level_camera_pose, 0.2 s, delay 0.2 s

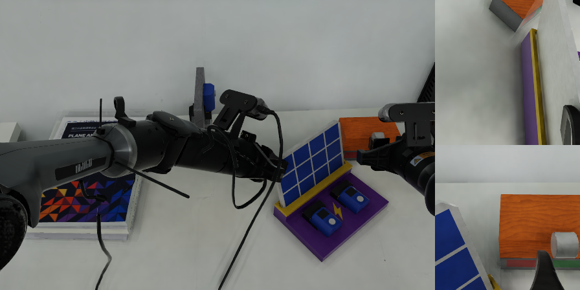R 276 483 437, 0 50 87, 100 0 0, 40. L 78 467 380, 75 60 28, 57 -36 -74, 6. Camera 581, -3 74 67, 100 4 0
R569621359500550587600500500040 L519617345575560528557464426006

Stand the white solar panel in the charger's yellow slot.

L519617345575560528557464426034
